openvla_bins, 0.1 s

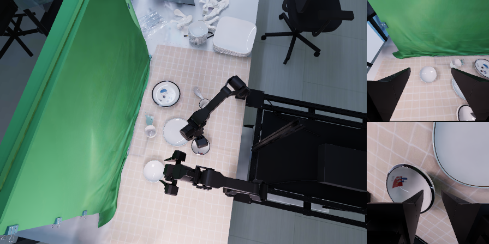R 87 96 1306, 6 52 85, -30 -80 51, 36. L -86 220 986, -76 1 65, 23 -93 28, 86. Camera 1322, 0 -29 -96

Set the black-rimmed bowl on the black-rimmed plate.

128 128 129 128 128 128 99 128 128 128 128 128 128 255
